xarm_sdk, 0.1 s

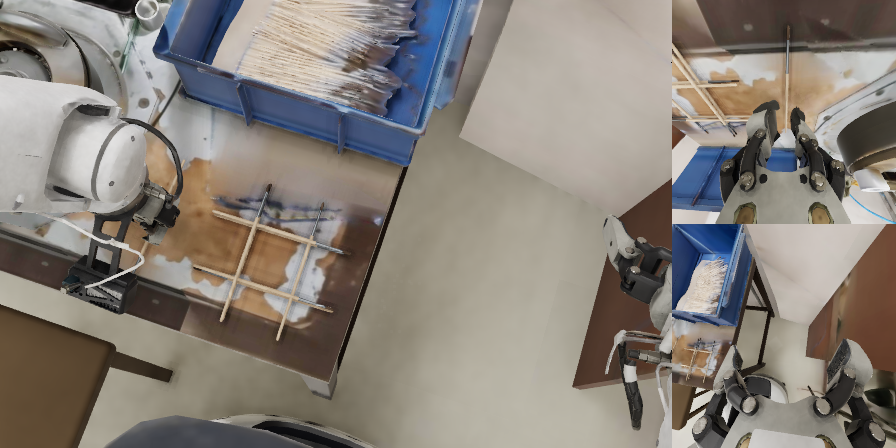R 452 -238 284, 79 13 -60, 16 -99 -2, 120. L 355 279 38, 0 -4 -100, 3 100 -4, 15. Camera 196 -7 996, 22 8 -97, 32 -95 0
right.set_servo_cartesian([451.8, -238.3, 283.6, -178.4, -53.2, 7.7])
right.set_gripper_position(850)
left.set_servo_cartesian([354.9, 278.6, 37.8, -177.7, 0.2, 178.3])
left.set_gripper_position(108)

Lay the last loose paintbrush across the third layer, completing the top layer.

left.set_servo_cartesian([354.5, 279.3, 28.8, -177.8, 0.2, 178.1])
left.set_gripper_position(114)
